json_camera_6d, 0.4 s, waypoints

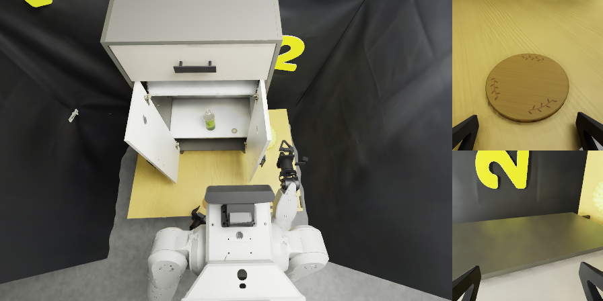R 288 -13 1132, 1 -78 63, 5 63 77, 89. L -146 413 1543, 42 -62 67, 88 46 -13, 89. Camera 1607, -1 -33 -94
{"right": {"position": [0.288, -0.013, 1.132], "rotation": [0.999, -0.020, -0.042, 0.045, 0.631, 0.775], "gripper": 0.089}, "left": {"position": [-0.146, 0.413, 1.543], "rotation": [0.225, -0.639, -0.735, 0.881, 0.456, -0.127], "gripper": 0.089}}

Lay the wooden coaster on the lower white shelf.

{"right": {"position": [0.288, -0.012, 1.130], "rotation": [0.999, -0.020, -0.042, 0.045, 0.631, 0.775], "gripper": 0.089}, "left": {"position": [-0.135, 0.397, 1.555], "rotation": [0.225, -0.635, -0.739, 0.882, 0.455, -0.123], "gripper": 0.089}}
